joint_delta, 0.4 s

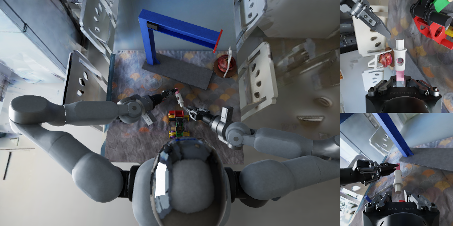R joints -2 19 -77 138 102 6 24, 357 -39 198, 57 64 -52, 35 -76 -56, 28. L joints -26 -32 100 -126 25 23 7, 444 17 187, 55 -64 -53, -13 57 -81, 18. Camera -8 28 1217, 31 1 -95, 2 -100 -1

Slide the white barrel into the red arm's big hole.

R491539498476498513512501 L500500500500500500500482
